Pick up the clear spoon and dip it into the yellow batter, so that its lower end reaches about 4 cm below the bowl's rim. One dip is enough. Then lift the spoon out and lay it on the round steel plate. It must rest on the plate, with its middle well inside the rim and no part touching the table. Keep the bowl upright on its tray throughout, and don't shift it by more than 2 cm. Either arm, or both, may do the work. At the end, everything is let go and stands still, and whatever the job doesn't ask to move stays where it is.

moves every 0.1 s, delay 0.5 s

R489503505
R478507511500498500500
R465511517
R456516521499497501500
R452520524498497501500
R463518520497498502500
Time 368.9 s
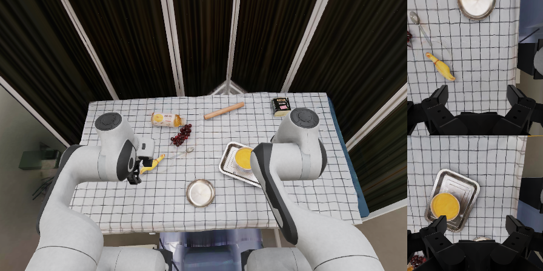C562 R561708330502600504502504400085e559627208 L436715328502600496498496400085e433626212

R464518522497499502494
R462518523497499502494
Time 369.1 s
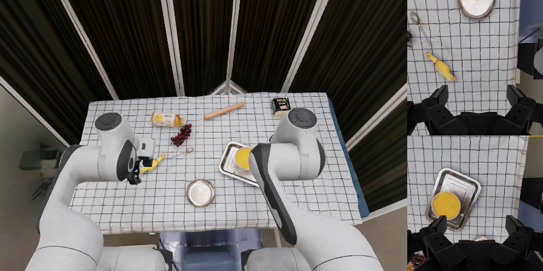C562 R559708331502600505503505400085e559627209 L436715328502600496498496400085e433626212

R457518525497498502494
R464516521497499502500
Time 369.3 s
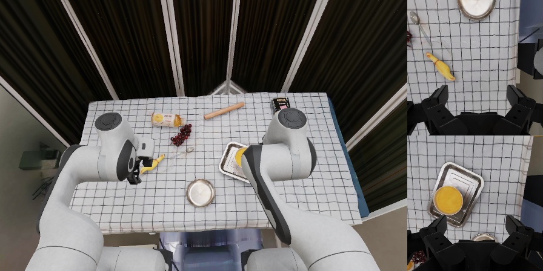C562 R553709333503600506505506400085e559626210 L436715328502600496498496400085e433626212

R462517521497499502493
R461519523497499502494
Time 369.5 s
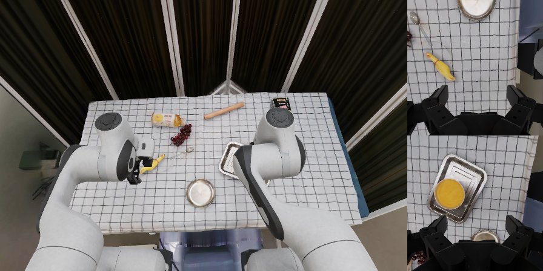C562 R547711335503600506507506400085e559624214 L436715328502600496498496400085e433626212

R456520524497498502494
R463518520497499502500
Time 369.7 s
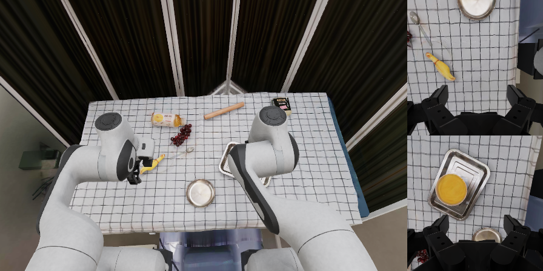C562 R543713337503600506509506401079e559623218 L436715328502600496498496400085e433626212

R461520520497498502493
R460521522497498502493
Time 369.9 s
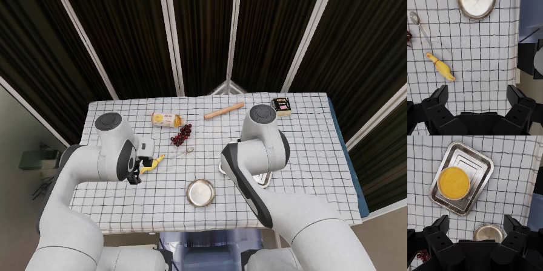C562 R537715339503600505510505401078e559621222 L436715328502600496498496400085e433626212

R456523524497498502493
R463519519497499502500
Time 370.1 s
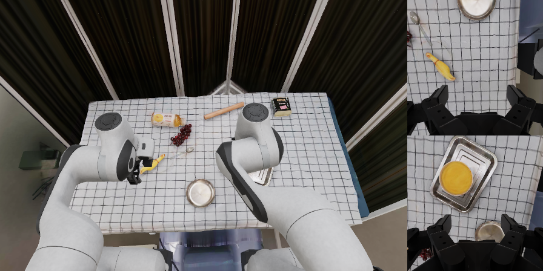C562 R533717342503600505512505401072e558620226 L436715328502600496498496400085e433626212

R462521520497498502492
R462523521498498502493
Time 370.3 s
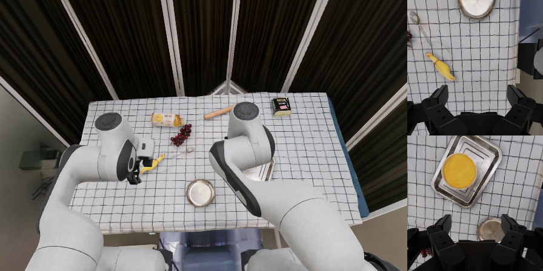C562 R528719344503600505513505401072e557619231 L436715328502600496498496400085e433626212

R458525524498497502493
R466521519
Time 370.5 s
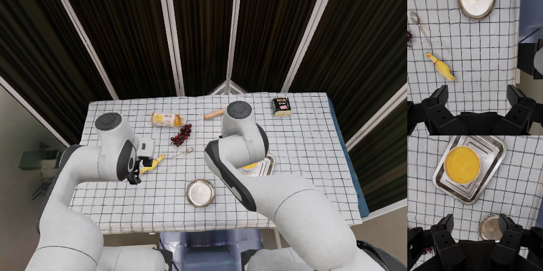C562 R521721347502600505516504401066e556619237 L436715328502600496498496400085e433626212

R465523520498498500492
R464525522498497500492
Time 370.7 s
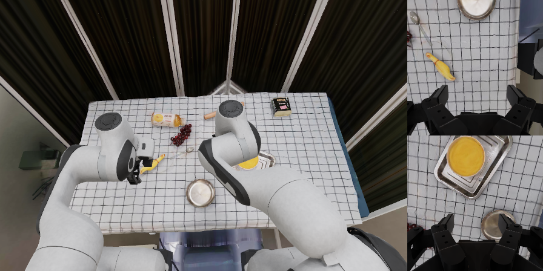C562 R517723348502600504517504401065e555618240 L436715328502600496498496400085e433626212

R461527525499496499493
R469524521499497499500
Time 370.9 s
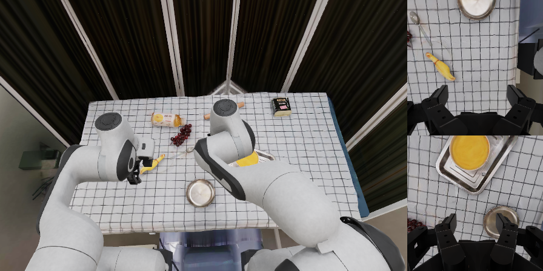C562 R512725351501600504518504402058e554618245 L436715328502600496498496400085e433626212

R468527522498497499491
R467529523499496499491
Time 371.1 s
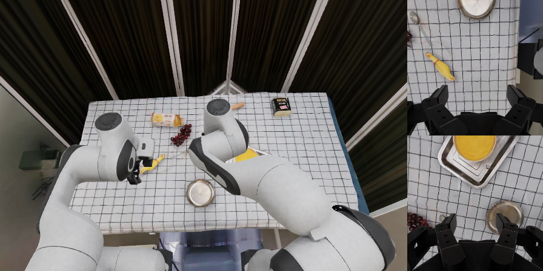C562 R507727353500600503520503402057e553619250 L436715328502600496498496400085e433626212

R463531525499496498492
R470526520499497499500
